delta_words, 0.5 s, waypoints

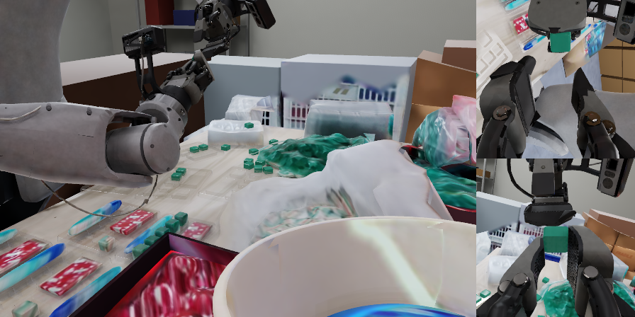R -74 91 775, 29 -43 86, 87 -26 -42, 19. L -68 64 828, -23 53 -82, -44 -80 -39, 28. Camera 352, 0 34 94, 100 1 0

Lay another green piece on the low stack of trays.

R right 102 down 57 near 143 tipnear 12 cw 16 tipleft 21 close 19 L right 91 down 101 away 136 tipaway 16 cw 4 tipright 7 open 1
